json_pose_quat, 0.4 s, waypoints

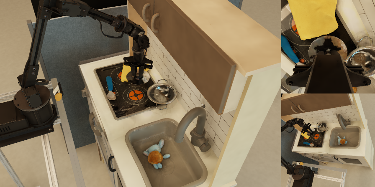R 344 71 141, 0 0 -100, 83 -56 0, 15. Camera 92 -622 775, 25 66 -71, 93 -36 0
{"arm": {"position": [0.344, 0.071, 0.141], "rotation": [0.002, 0.883, 0.469, 0.001], "gripper": 0.015}}

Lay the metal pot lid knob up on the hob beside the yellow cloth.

{"arm": {"position": [0.270, 0.190, 0.136], "rotation": [0.001, 0.840, 0.543, 0.003], "gripper": 0.000}}
